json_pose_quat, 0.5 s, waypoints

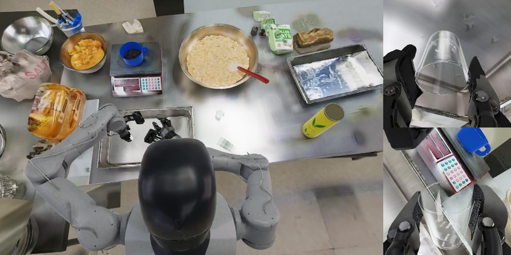R 491 132 167, 80 59 -8, 47 -55 70, 51. L 435 299 89, 0 0 -100, -87 -49 0, 50. Camera 29 -46 1209, 36 0 -93, -4 -100 -2
{"right": {"position": [0.491, 0.132, 0.167], "rotation": [0.048, 0.561, 0.474, 0.677], "gripper": 0.051}, "left": {"position": [0.435, 0.299, 0.089], "rotation": [0.001, 0.864, -0.503, 0.002], "gripper": 0.050}}

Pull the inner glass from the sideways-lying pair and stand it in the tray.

{"right": {"gripper": 0.010}, "left": {"position": [0.434, 0.299, 0.061], "rotation": [0.001, 0.864, -0.503, 0.001], "gripper": 0.009}}
